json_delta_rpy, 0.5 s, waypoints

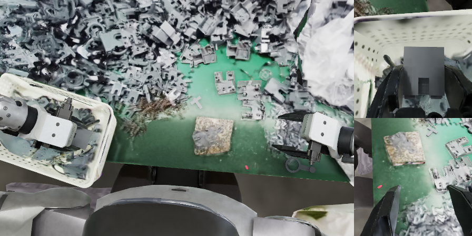R 173 -199 85, 14 76 -64, 98 -19 0, 53. L 133 200 65, -14 -57 -81, -96 26 -2, 38. Camera 80 -3 723, 16 1 -99, 8 -100 0

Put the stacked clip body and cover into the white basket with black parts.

{"right": {"rotation": {"roll": 0.0, "pitch": 0.0, "yaw": -0.1}, "grip": 0.67}, "left": {"position": {"x": -4.2, "y": 7.0, "z": -43.5}, "rotation": {"roll": 2.6, "pitch": 0.9, "yaw": 1.1}, "grip": 0.68}}
